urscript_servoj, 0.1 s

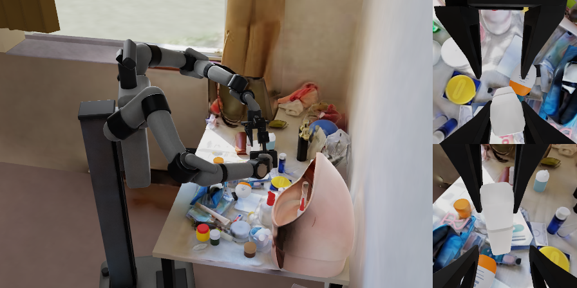R joints -39 54 -50 -94 37 -5 -58, 463 -67 202, 0 90 -44, 100 0 0, 49. L joints -59 34 -56 -106 19 49 -56, 456 -23 234, -1 -47 -88, -100 -1 1, 28. Camera 97 -1530 1287, 11 82 -56, 99 -13 0
servoj([-0.6850, 0.9348, -0.8711, -1.6442, 0.6544, -0.0937, -1.0109]) # right
rq_move(116) # right
servoj([-1.0219, 0.5906, -0.9861, -1.8426, 0.3392, 0.8472, -0.9689]) # left
rq_move(174) # left

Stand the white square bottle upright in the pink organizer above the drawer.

servoj([-0.6844, 0.9329, -0.8707, -1.6423, 0.6525, -0.0951, -1.0145]) # right
rq_move(113) # right
servoj([-1.0326, 0.5903, -0.9876, -1.8389, 0.3344, 0.8371, -0.9732]) # left
rq_move(205) # left
